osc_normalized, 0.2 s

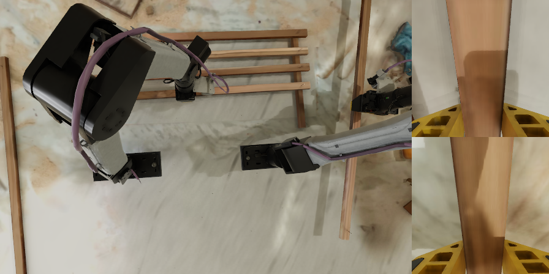R 145 -583 68, -2 3 -100, -20 -98 -3, 27. L 250 38 33, -1 1 -100, -100 0 1, 28. Camera 57 -1 674, 3 -3 -100, -7 -100 3

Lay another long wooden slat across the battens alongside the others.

[-0.001, -0.005, 0.005, -0.002, 0.005, 0.003, 1.00, -0.003, 0.002, 0.000, 0.000, 0.000, 0.000, 1.00]
